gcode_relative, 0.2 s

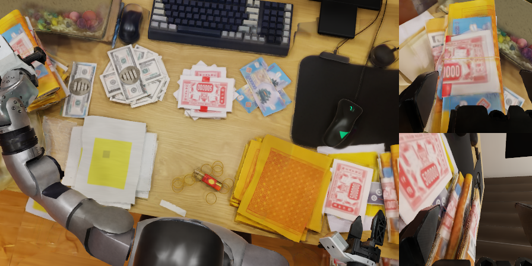R 134 -386 94, 95 -21 -24, 21 -16 97, 73. L 329 447 168, 59 46 -66, 65 -76 6, 81. Camera 80 -8 944, 20 4 -98, 19 -98 0

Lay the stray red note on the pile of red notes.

T1 G91 G1 X-15.1 Y0.6 Z-3.8 A-2.0 B3.4 C-0.1 S73.7
T2 G91 G1 X0.0 Y0.0 Z0.0 A0.0 B0.0 C0.0 S81.0
